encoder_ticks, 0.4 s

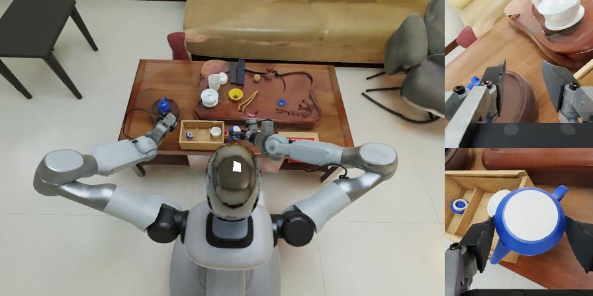R joints -121 -38 80 124 136 2 22, 499 -23 115, 58 56 -60, 36 -83 -43, 62. L joints 82 33 -25 -123 -79 -12 -24, 564 282 168, 90 -24 -37, -41 -77 -49, 35. Camera -157 22 1176, 47 1 -88, 4 -100 1
670,1615,2955,3459,3595,2067,2297,62,2986,2429,1760,652,1146,1915,1777,35

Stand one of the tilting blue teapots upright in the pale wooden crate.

611,1679,2974,3364,3554,1985,2022,50,3069,2397,1777,590,1431,1879,1583,35
